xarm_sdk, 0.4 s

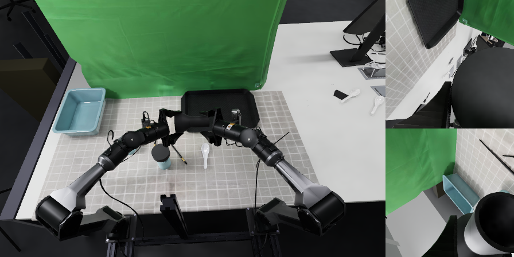R 303 -67 295, 61 64 -46, -59 -2 -81, 76. L 308 30 296, 58 -71 -40, 57 0 82, 80. Camera -146 -21 950, 55 0 -84, -4 -100 -2
right.set_servo_cartesian([302.9, -67.0, 295.4, -119.7, 21.4, -55.4])
right.set_gripper_position(648)
left.set_servo_cartesian([308.3, 30.5, 296.4, 116.2, 24.0, 50.6])
left.set_gripper_position(678)

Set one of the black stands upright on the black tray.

right.set_servo_cartesian([309.1, -64.4, 296.6, -118.5, 21.3, -55.6])
right.set_gripper_position(644)
left.set_servo_cartesian([308.2, 30.5, 296.3, 116.3, 23.9, 50.5])
left.set_gripper_position(333)
